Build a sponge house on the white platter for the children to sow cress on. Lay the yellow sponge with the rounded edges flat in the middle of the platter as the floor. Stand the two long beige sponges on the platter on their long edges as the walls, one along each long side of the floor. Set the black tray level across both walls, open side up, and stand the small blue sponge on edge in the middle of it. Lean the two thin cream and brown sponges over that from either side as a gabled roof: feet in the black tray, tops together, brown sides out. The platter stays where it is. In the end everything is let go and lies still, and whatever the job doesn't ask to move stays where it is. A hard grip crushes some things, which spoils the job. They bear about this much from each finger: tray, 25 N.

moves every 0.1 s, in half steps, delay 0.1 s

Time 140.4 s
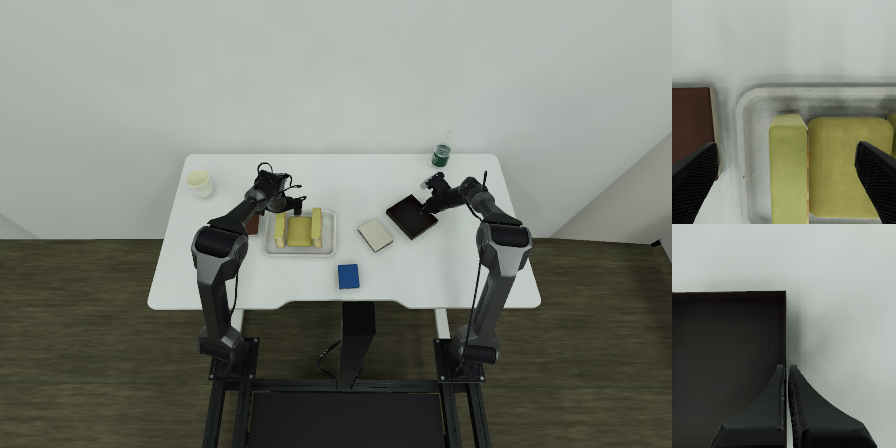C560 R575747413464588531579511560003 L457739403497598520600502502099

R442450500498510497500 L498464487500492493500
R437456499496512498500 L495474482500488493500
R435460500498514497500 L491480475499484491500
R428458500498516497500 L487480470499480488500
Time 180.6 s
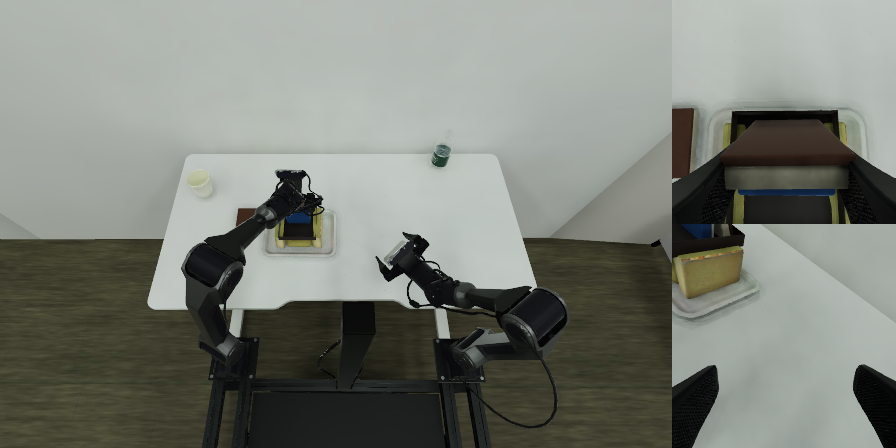C560 R541729367460550576573467560099 L473722402500587550600499502065

hold
hold
L498500501499500498536
L500500500499500498536
L498500501500500500528
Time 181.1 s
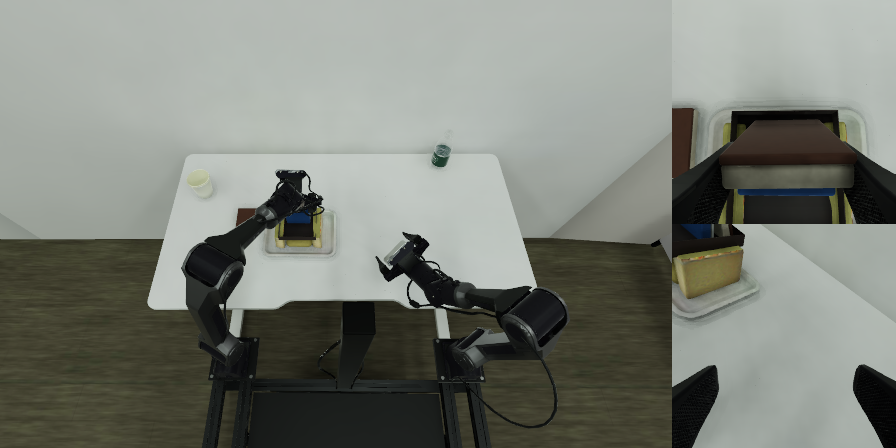C560 R541729367460550576573467560099 L473722402500587550600499502082

L500498500500500500509
L500498500
hold
hold
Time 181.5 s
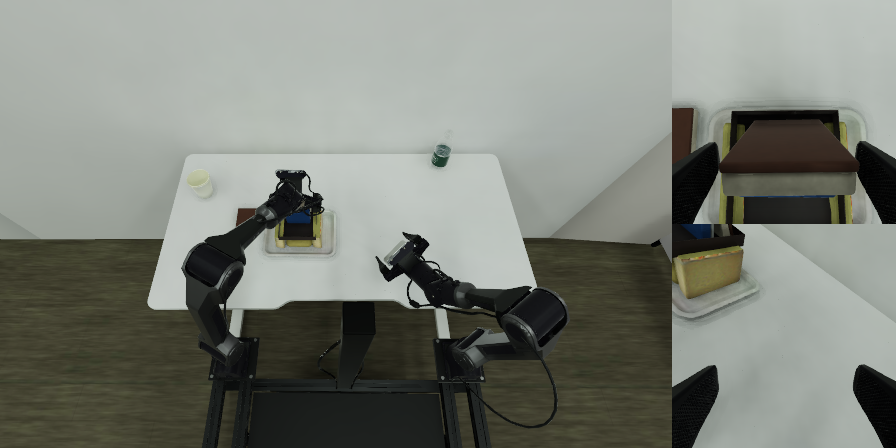C560 R541729367460550576573467560099 L473722402500587550600499502099

L499476491
L501454483
L496436479
L497422478499500498500
L483434497496498498500
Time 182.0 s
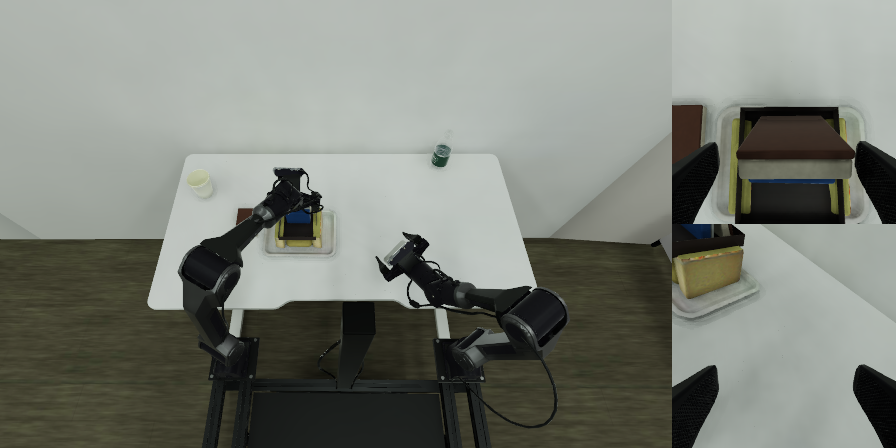C560 R541729367460550576573467560099 L472717400499587549600500503099

L468448514493498497500
L446472531489498498500
L434490541484496498500
L444504535484498501500
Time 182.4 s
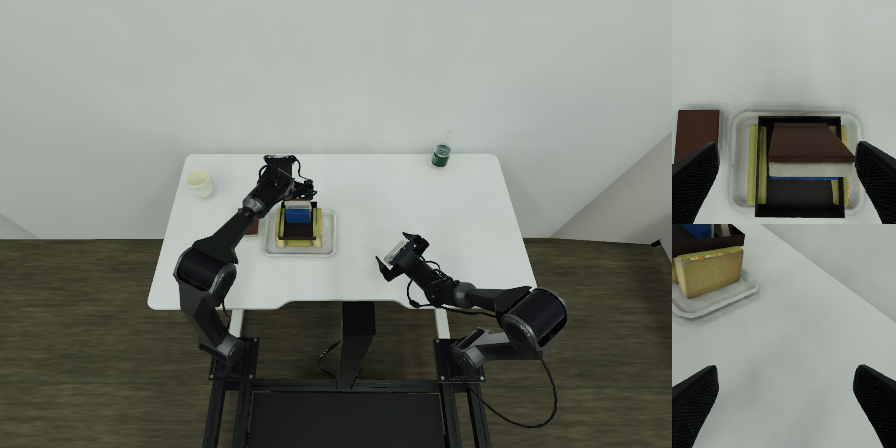C560 R541729367460550576573467560099 L467709403500589546600498504099

L445518529484500501500
L441528527483500499500
L439530528483502499500
L436540523483500499500
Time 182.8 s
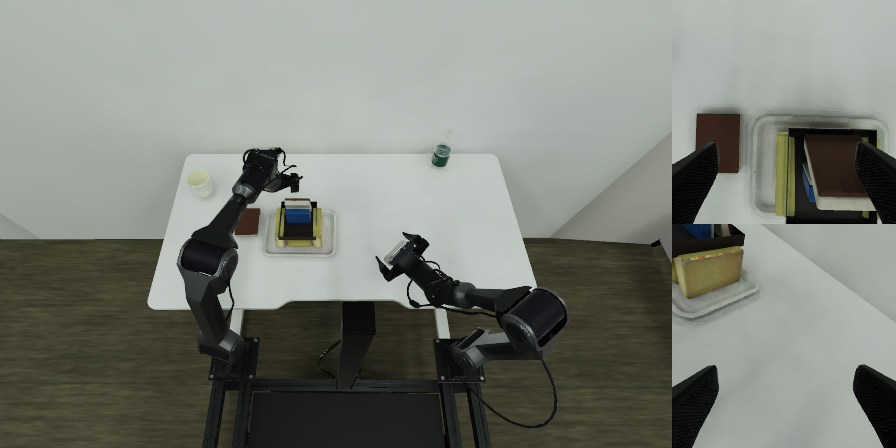C560 R541729367460550576573467560099 L456713409500593537600498506099

L439548516481502500500
L439552514480502499500
L459536508487502499500
L462538501487502499500
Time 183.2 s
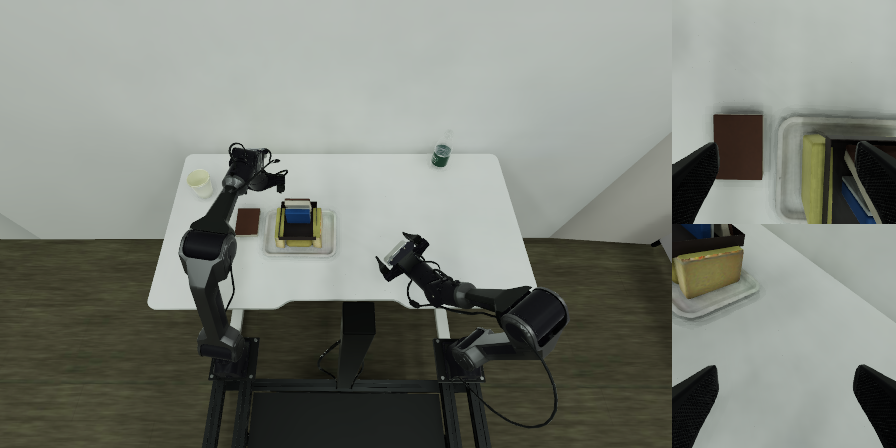C560 R541729367460550576573467560099 L445722412500596527600499506099

L458546499487502499500
L451558499486504500500
L463544498488502501500
L466548496490502499500
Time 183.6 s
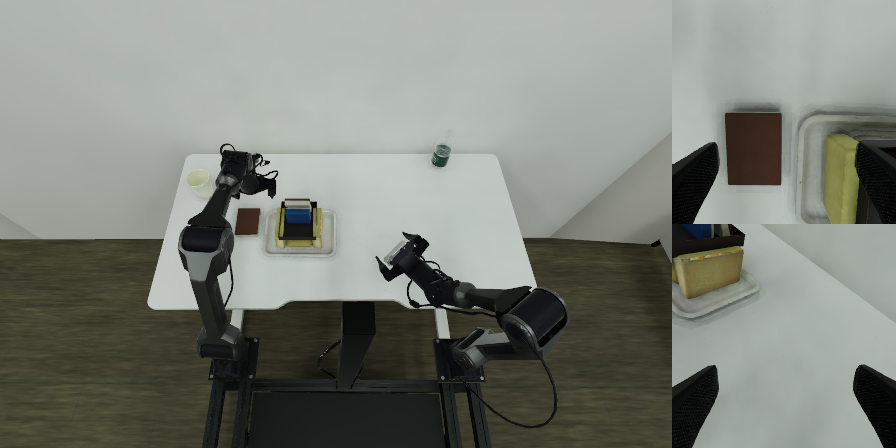C560 R541729367460550576573467560099 L438729412500598520600499505099

L467552493490502499500
L467556493490502499500
L468552492490502499500
L477546494492500498500
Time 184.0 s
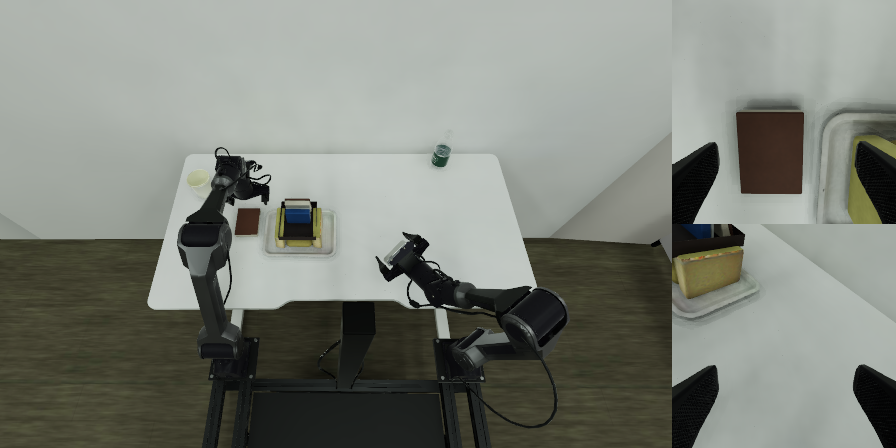C560 R541729367460550576573467560099 L432738412500599514600499505099

L488538496
L493532497
L496526498497502499500
L496522498
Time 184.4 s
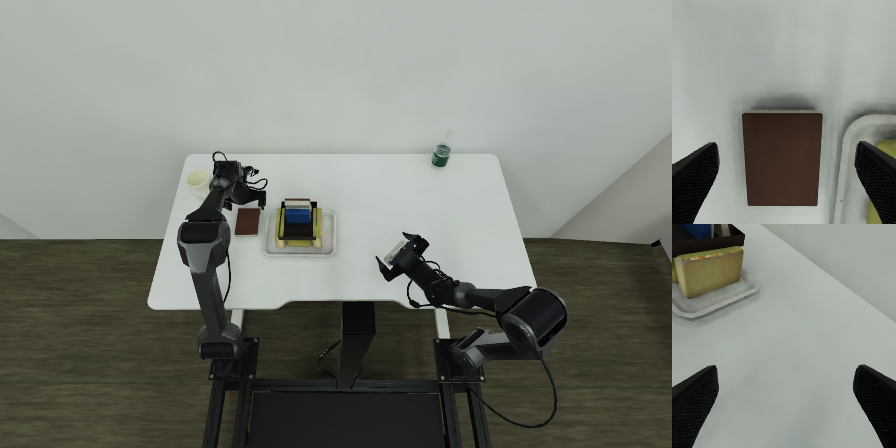C560 R541729367460550576573467560099 L429744411500599512600499505099

L496520498
L496518498
L496520498
L496516498
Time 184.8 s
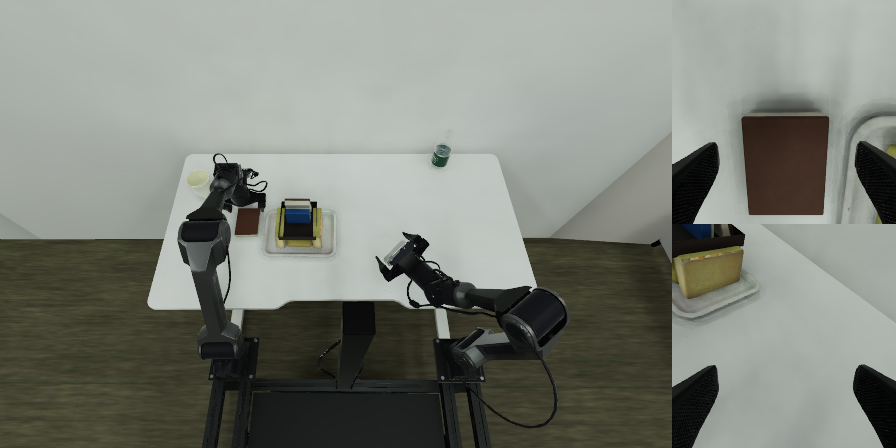C560 R541729367460550576573467560099 L429747411500599511600499504099

L499512498
L501506497
L501504497
L502504496
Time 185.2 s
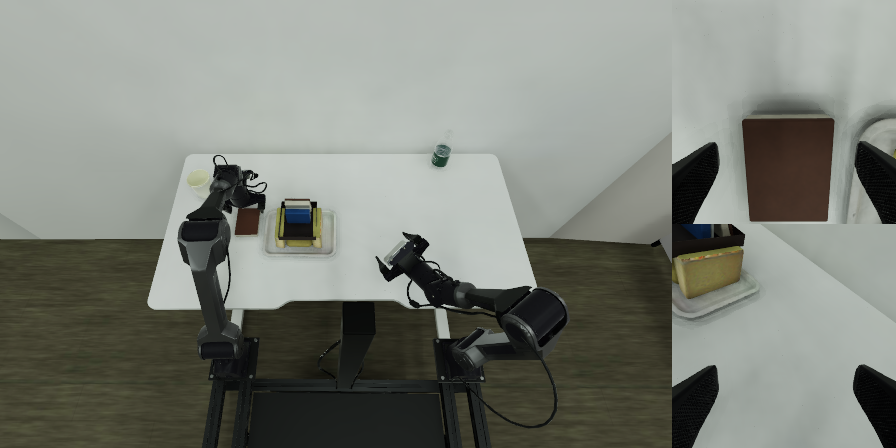C560 R541729367460550576573467560099 L428748411500599511600499504099

L503502498
hold
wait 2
L500506500498500501491
L500512500498500501491
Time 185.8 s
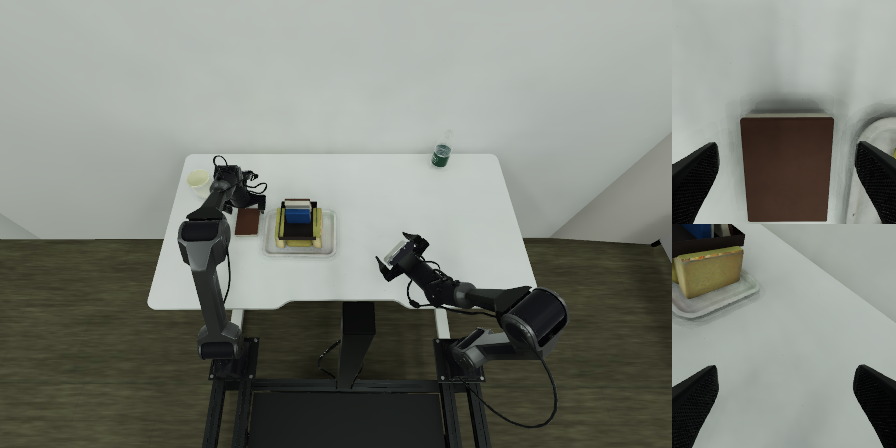C560 R541729367460550576573467560099 L428749411501599511600499504097

L501514502498500501495
L499516503
L498518501
L498516501
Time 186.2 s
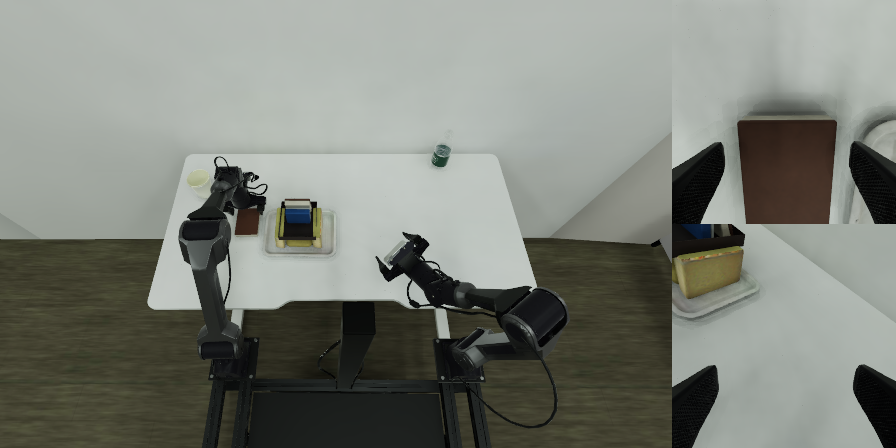C560 R541729367460550576573467560099 L428751411501600510600499504091

L498516501
L497518502
L498516501
L498518501
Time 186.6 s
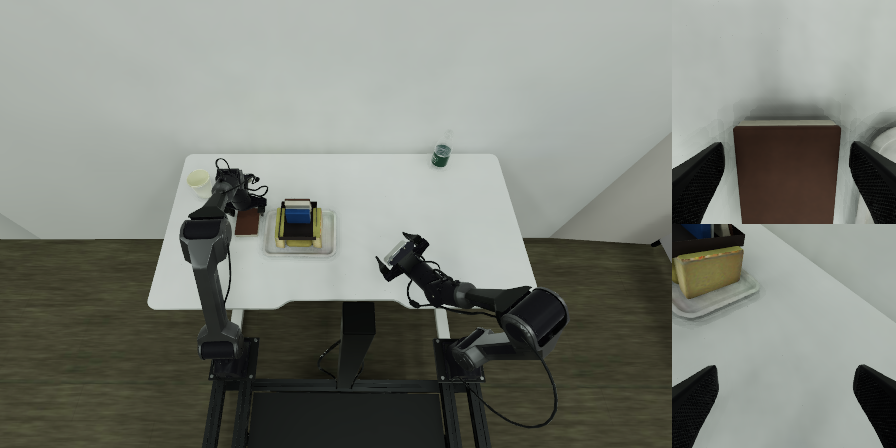C560 R541729367460550576573467560099 L428753411501599510600499504091

L498518501
L498516501
L498512501
L498506501
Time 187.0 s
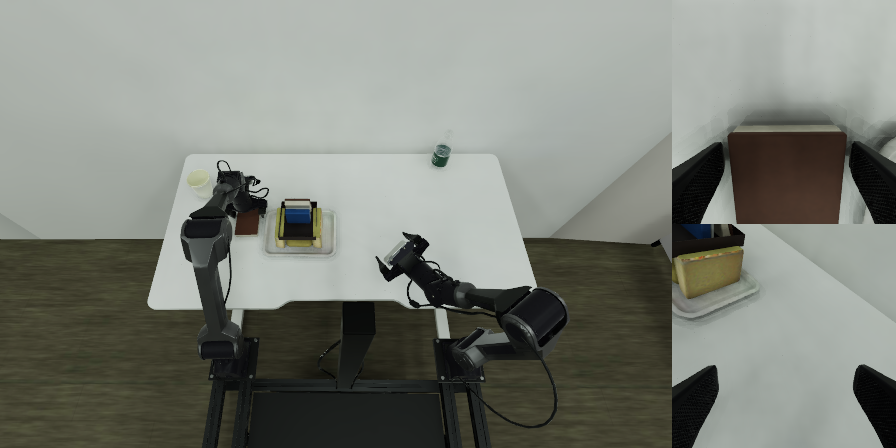C560 R541729367460550576573467560099 L428756411501600510600499504091

hold
hold
hold
L497500499501500502460
L498500501501500502460
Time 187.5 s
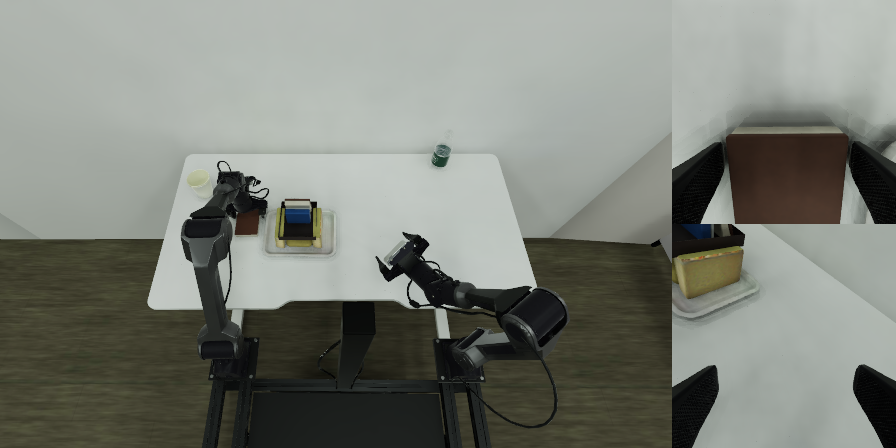C560 R541729367460550576573467560099 L428756411501600510600499504084

L497500499500500500460
L500498500500500500460
L499498498500500500460
L499500498500500500460
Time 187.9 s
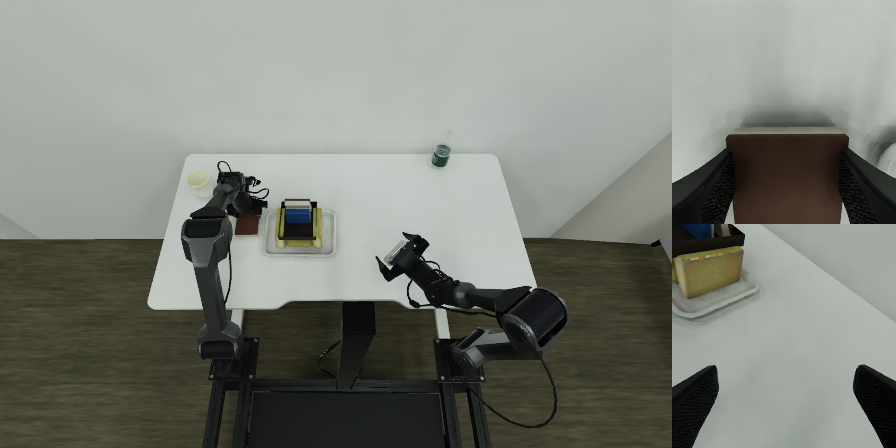C560 R541729367460550576573467560099 L428757411501599510600499504065

L497474499
L496450501
L504410502505502497490
L513374508512504492490
L524356511523508485490
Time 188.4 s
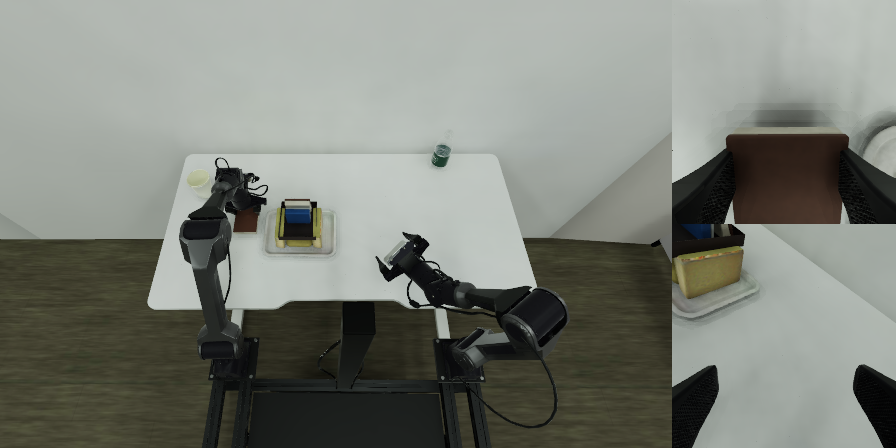C560 R541729367460550576573467560099 L428749411501599511600499504065

L535352510531512477490
L545364499537514476490
L548376490541514475490
L552398477545510477490
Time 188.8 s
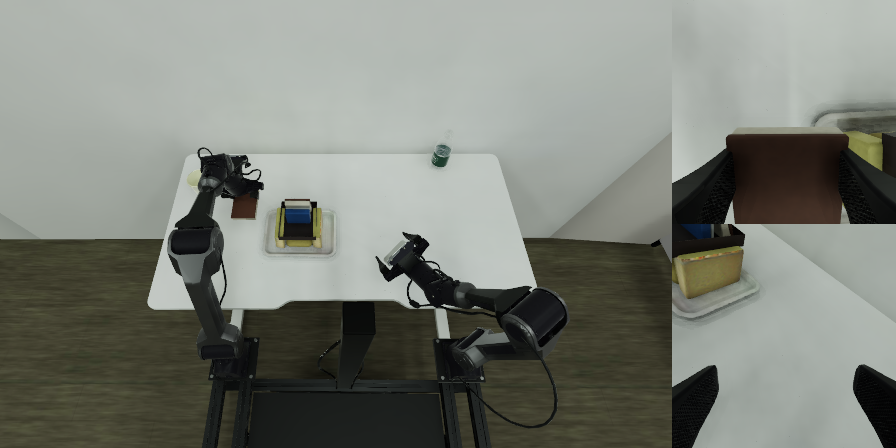C560 R541729367460550576573467560099 L433727412512596527599488497065

L552412473547508481490
L554426466549506484490
L557436462552504487490
L564450460553502489490
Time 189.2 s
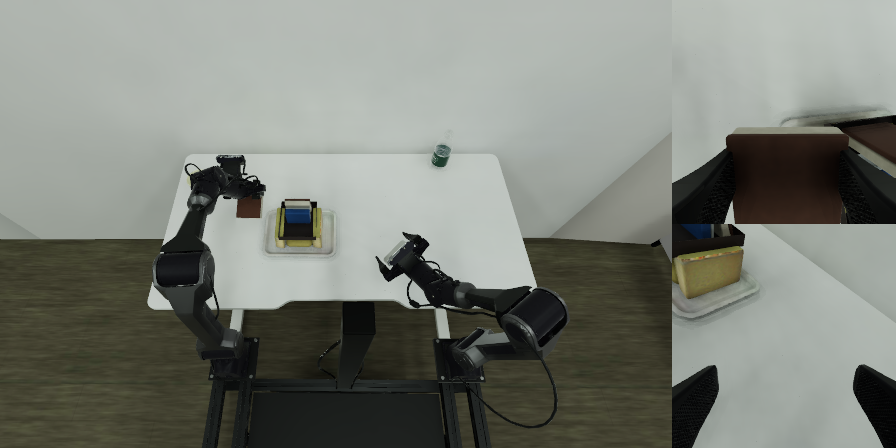C560 R541729367460550576573467560099 L441713406523584548597480489065

L566458459554498491490
L564466460554494495490
L563472461554490498490
L562476466552486502490
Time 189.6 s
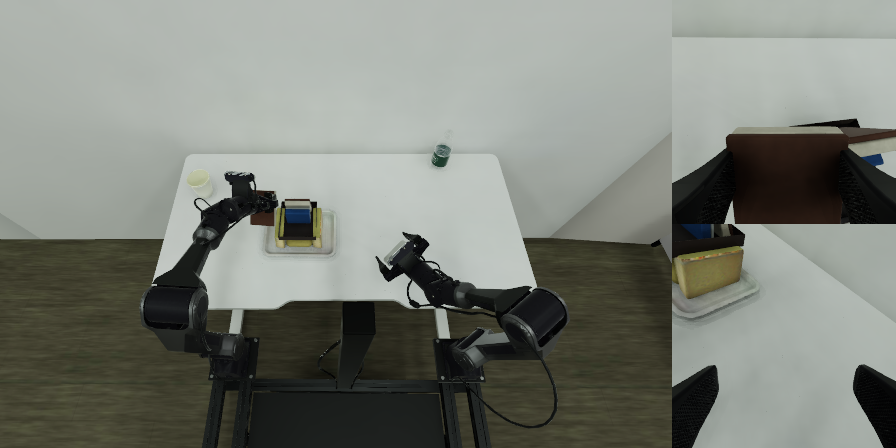C560 R541729367460550576573467560099 L452709397525567570597481484065

L561480469551482505490
L558482479549478508490
L551486486544474512490
L530488495530478509490
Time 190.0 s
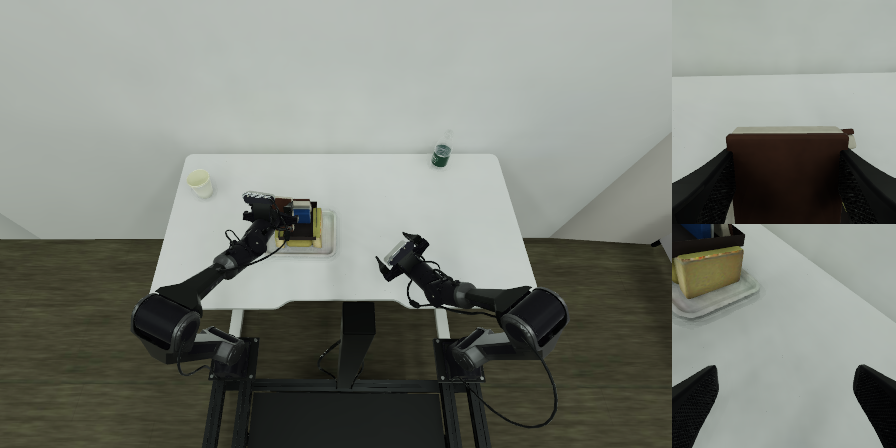C560 R541729367460550576573467560099 L464707392518545587598488486065

L526496502524482508490
L528502506520484508490
L530506506520484508490
L522504505515488504490
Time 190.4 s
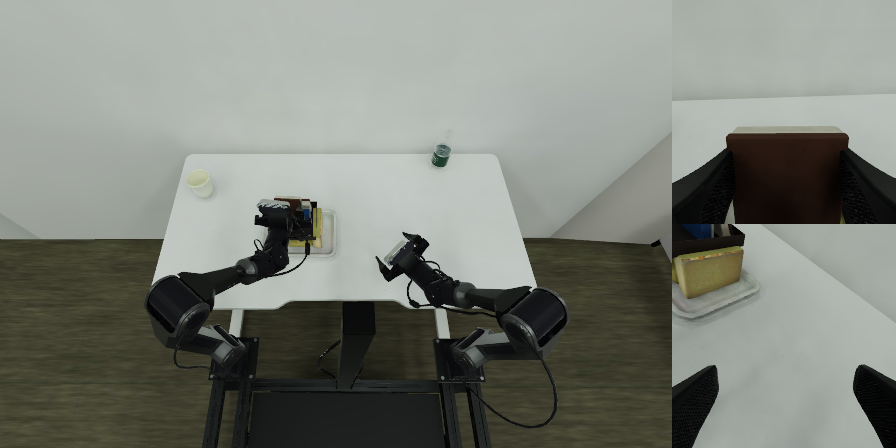C560 R541729367460550576573467560099 L469707392507533594600496494065

L513504506510492501490
L511504505508494497490
L512506504506496498490
L512506504506498498490
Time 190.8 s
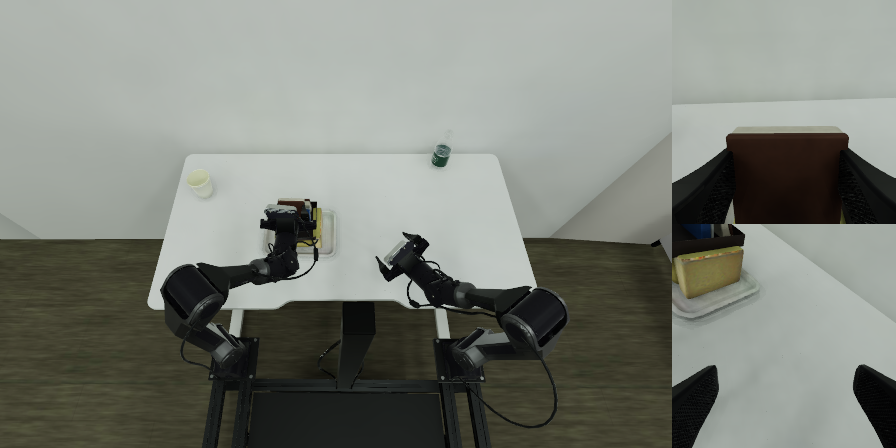C560 R541729367460550576573467560099 L471709392502529596600499499065

L512508504506498498490
L514508503506498498490
L514506503
L511500502
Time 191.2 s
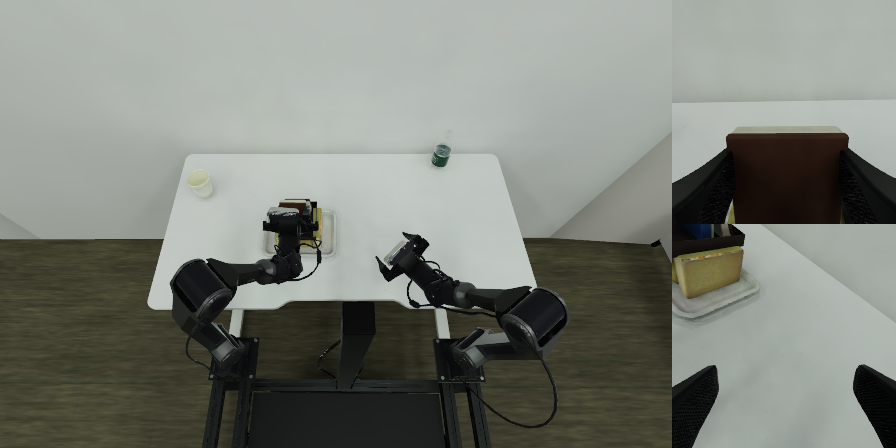C560 R541729367460550576573467560099 L472712392500527596600499501065

L508496502
L508494502
L508494502
L508494502
L507494503
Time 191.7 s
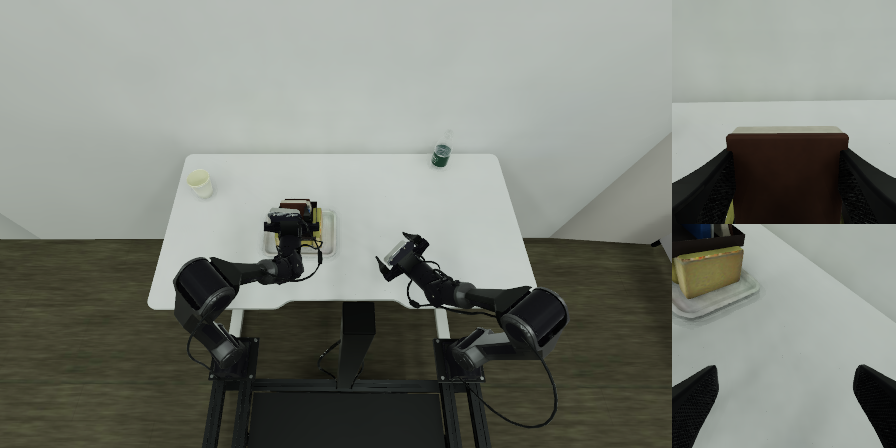C560 R541729367460550576573467560099 L472712392500526596600499501065

L506496501
L504496502
hold
hold
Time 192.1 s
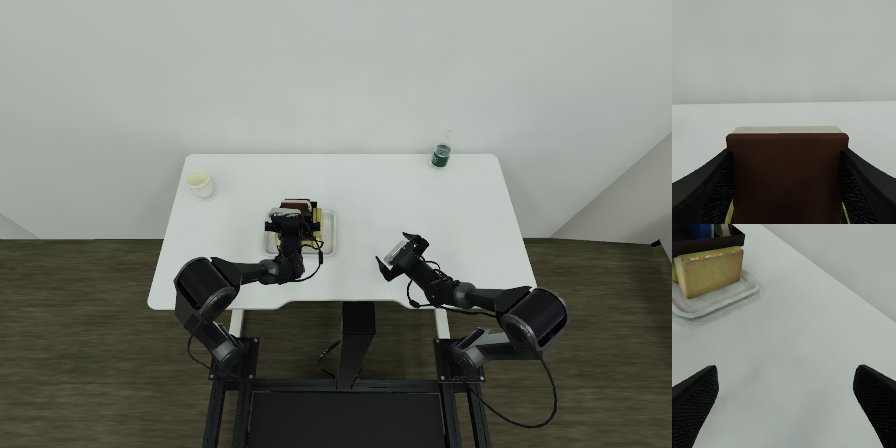C560 R541729367460550576573467560099 L473712392500526597600498500065

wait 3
L499506498498500501490
L498512497496500501490
L498512497
L498516497
L498522497
L498522497
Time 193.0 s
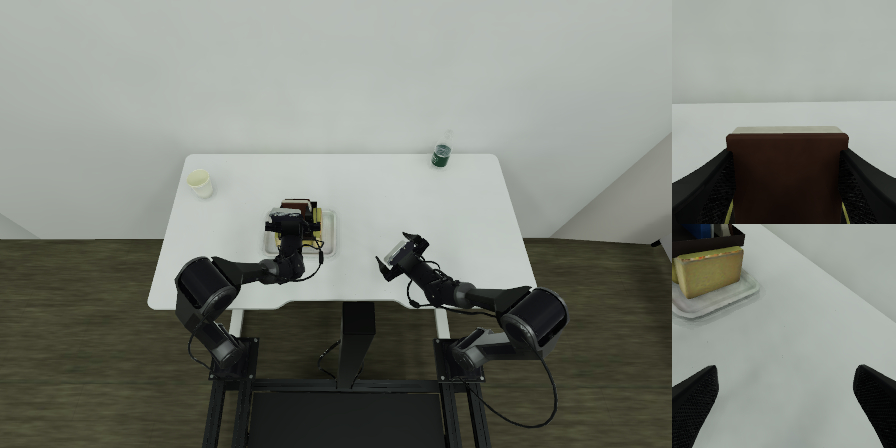C560 R541729367460550576573467560099 L473712393500526597600498500065

L497522495
L495522496
L494520494
L494520494
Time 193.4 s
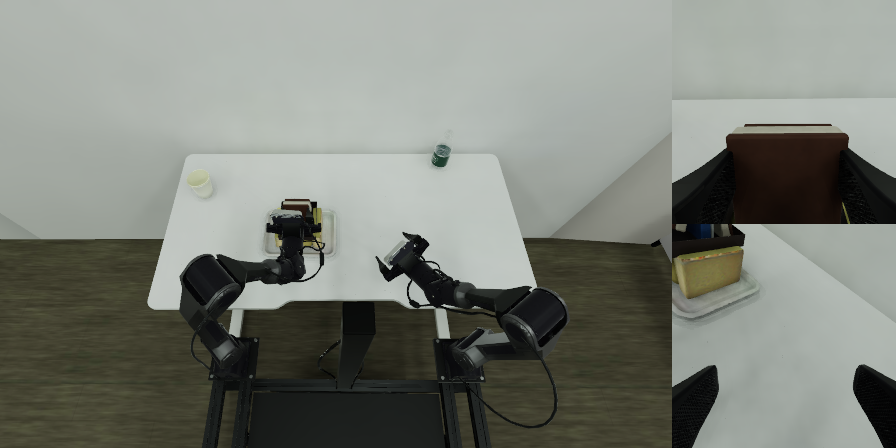C560 R541729367460550576573467560099 L474715393501526596600498500065

L494522494
L495520496
L492520496
L492522496
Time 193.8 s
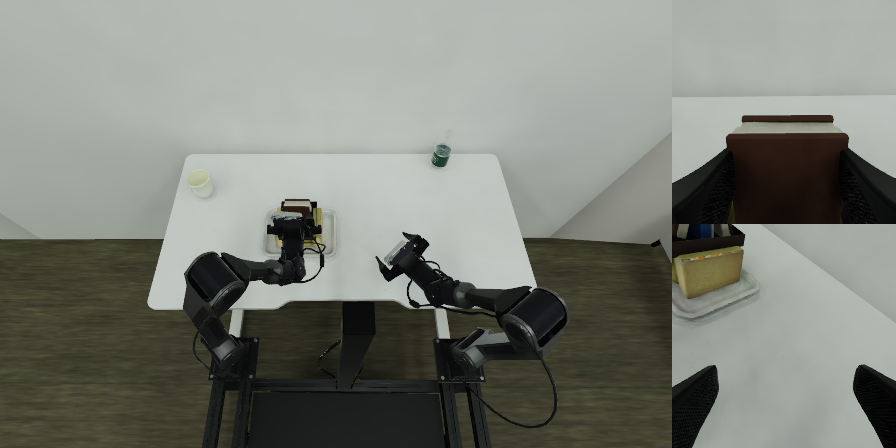C560 R541729367460550576573467560099 L474717393501526596600498500065

L492520496
L492514496
L492510496
L491508497
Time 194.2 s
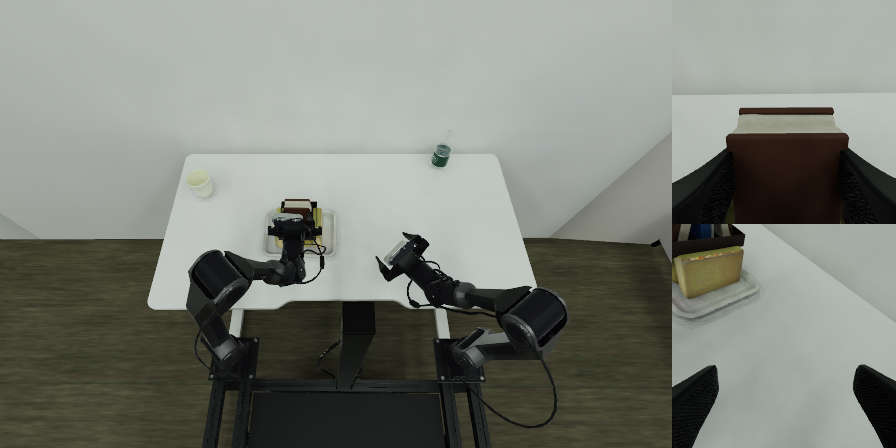C560 R541729367460550576573467560099 L474719393501526596600497500065

L491508497
L492508496
L493506497
L494504499
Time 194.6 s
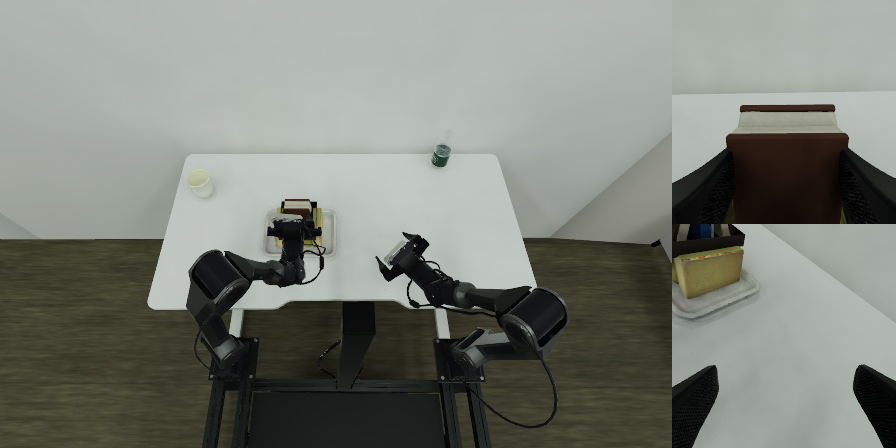C560 R541729367460550576573467560099 L473719392501527596600498500065

L494502499
L497502499
hold
hold
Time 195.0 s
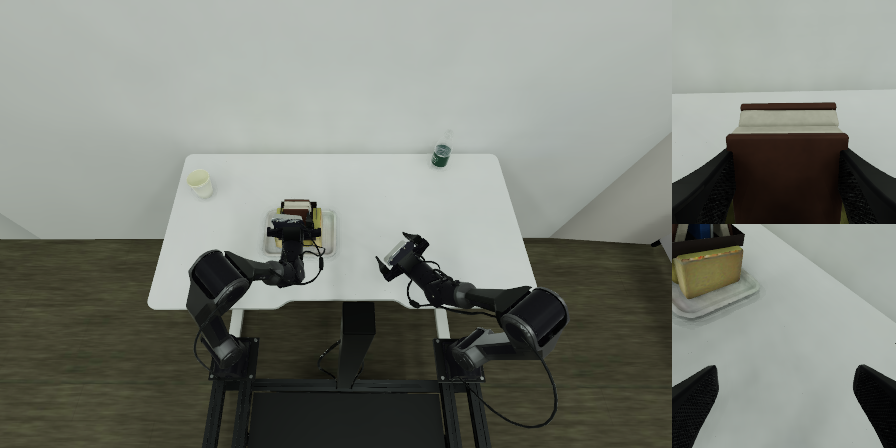C560 R541729367460550576573467560099 L473720392501527596600498500065

hold
L498500501500500500536
L498500501500500500536
L500500500500500500528
L500500500500500500509
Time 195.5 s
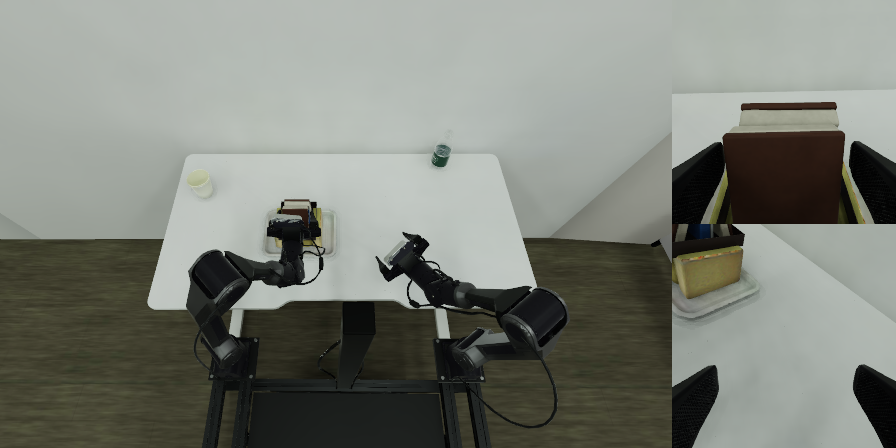C560 R541729367460550576573467560099 L473720392501527596600498500095

hold
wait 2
L502486482
L503472465
L500448435
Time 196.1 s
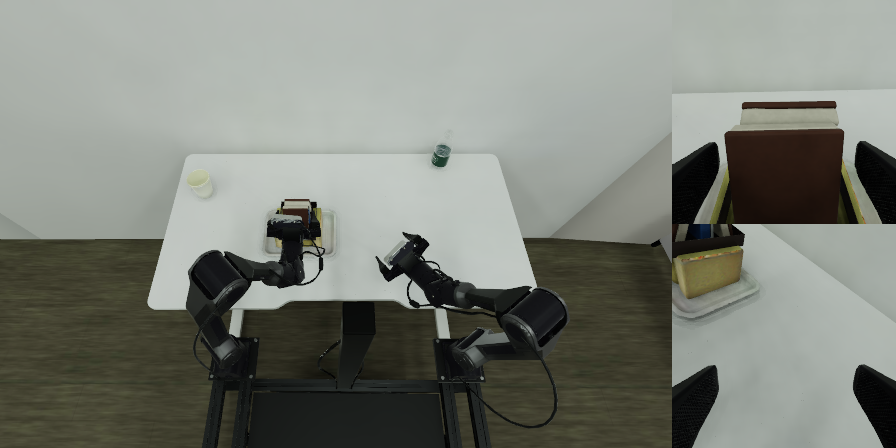C560 R541729367460550576573467560099 L473719391501527596600498500099

L498432413
L496424400
L494424396497498502500
L492450431
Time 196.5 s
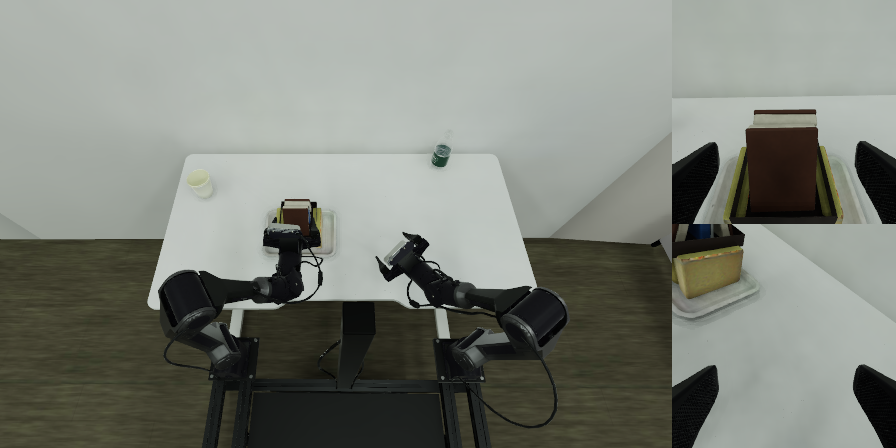C560 R541729367460550576573467560099 L474707377502526597600497499099

L491478465
L497494488
L503498493
L504496495
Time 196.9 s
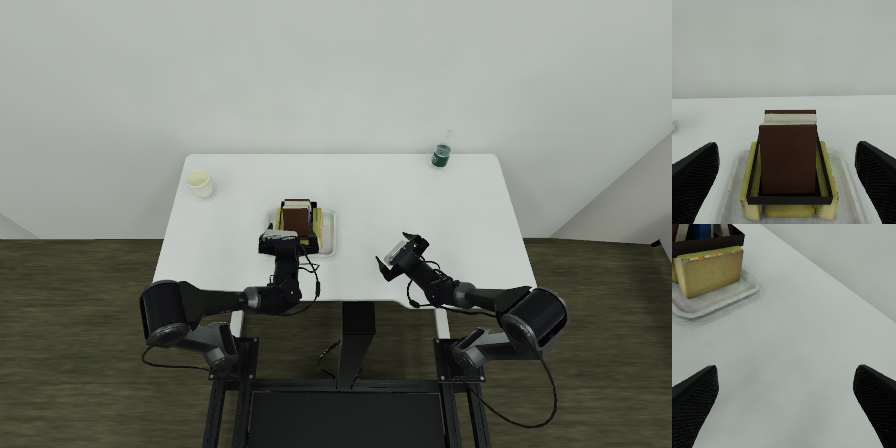C560 R541729367460550576573467560099 L473703371500527596600499501099

L502496496
L501496497
hold
hold
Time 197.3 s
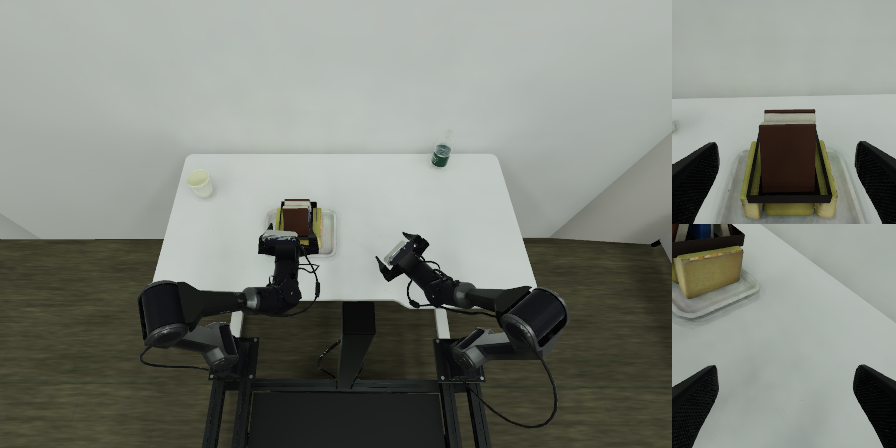C560 R541729367460550576573467560099 L473703371500527596600499500099

hold
hold
hold
hold
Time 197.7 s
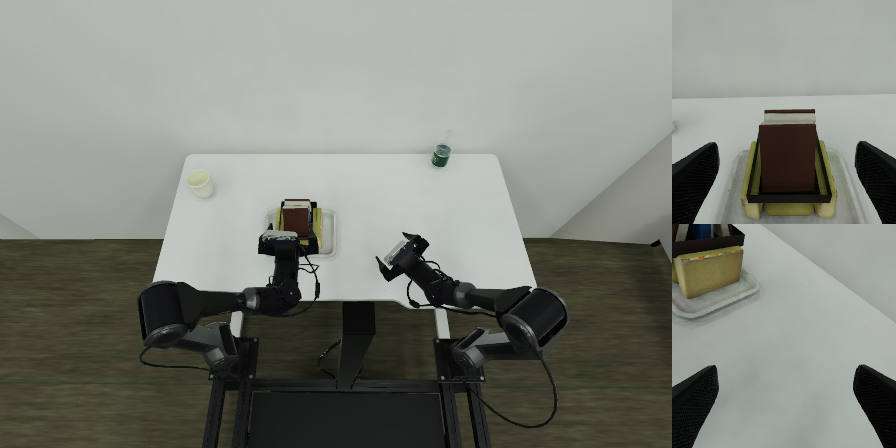C560 R541729367460550576573467560099 L473703371500527596600499500099

hold
hold
hold
hold
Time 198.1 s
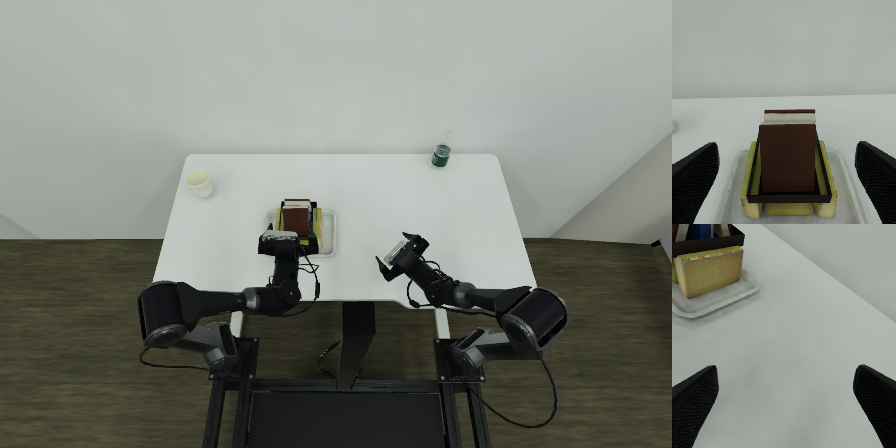C560 R541729367460550576573467560099 L473703371500527596600499500099

hold
hold
hold
hold
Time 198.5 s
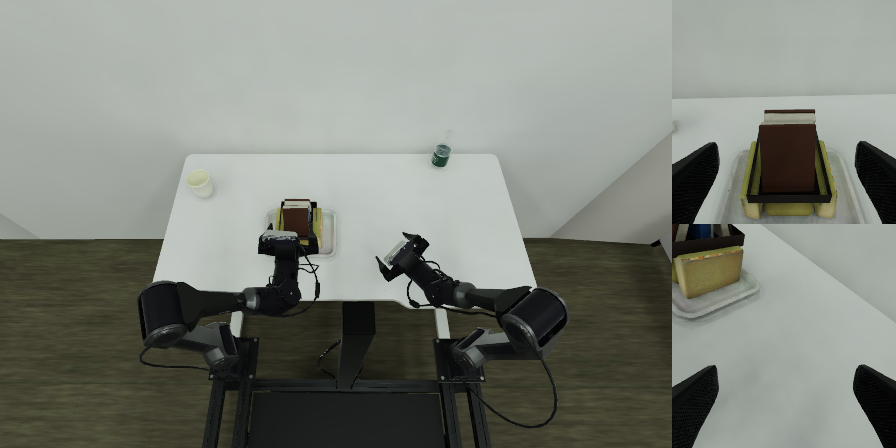C560 R541729367460550576573467560099 L473703371500527596600499500099

done
